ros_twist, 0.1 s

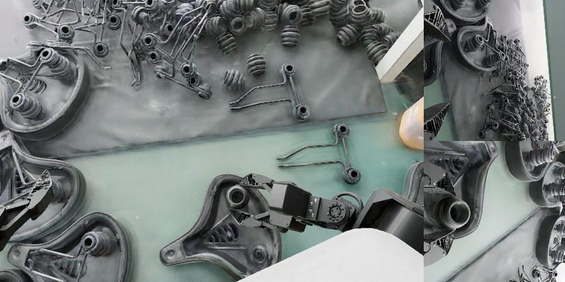R 306 -32 86, 36 66 -67, 92 -39 11, 50. L 383 347 253, 80 -19 -56, -24 -97 -2, 92. Camera 164 41 908, 32 -4 -95, -14 -99 0

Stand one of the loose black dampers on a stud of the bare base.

right_twist: {linear: {x: -0.002, y: 0.000, z: -0.023}, angular: {x: 0.00, y: 0.00, z: 0.00}}
right_gripper: {position: 0.008}
left_twist: {linear: {x: 0.000, y: 0.000, z: 0.000}, angular: {x: 0.00, y: 0.00, z: 0.00}}
left_gripper: {position: 0.092}
